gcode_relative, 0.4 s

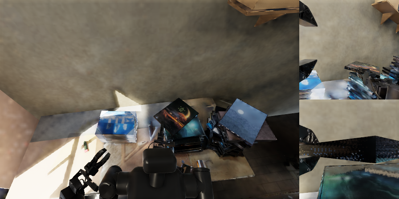R 522 -70 281, 99 -14 0, 0 0 -100, 21. L 200 334 445, 82 -57 1, -8 -14 -99, 67. Camera -91 25 1397, 63 2 -78, 3 -100 -1

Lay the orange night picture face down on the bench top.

T1 G91 G1 X0.0 Y-0.1 Z-0.3 A0.0 B0.0 C0.0 S0.0
T2 G91 G1 X-5.2 Y-3.2 Z3.3 A2.6 B-1.6 C-0.3 S61.4
